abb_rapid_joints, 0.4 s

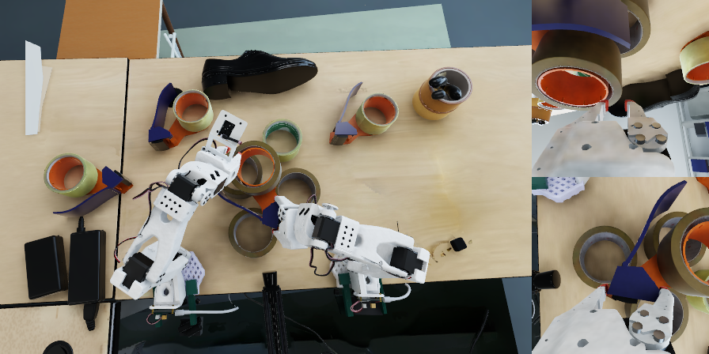R joints -73 -36 18 79 -68, 75 -19 117, 16 38 -91, 99 -6 15, 53. L joints 32 -24 7 63 96, 206 62 150, 57 -38 -73, 54 84 -2, 18. Camera 6 14 696, 26 -3 -96, -5 -100 2
T_ROB_R: MoveAbsJ [-72.8,-36.0,17.5,79.5,-67.8], vmax, fine, tool0;
T_ROB_R: g_MoveTo 53.1;
T_ROB_L: MoveAbsJ [32.1,-23.7,7.2,62.5,95.6], vmax, fine, tool0;
T_ROB_L: g_MoveTo 17.8;

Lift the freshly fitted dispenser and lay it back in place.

T_ROB_R: MoveAbsJ [-71.3,-36.6,17.1,78.7,-68.4], vmax, fine, tool0;
T_ROB_R: g_MoveTo 12.0;
T_ROB_L: MoveAbsJ [31.2,-24.5,-10.4,81.0,95.2], vmax, fine, tool0;
T_ROB_L: g_MoveTo 17.9;
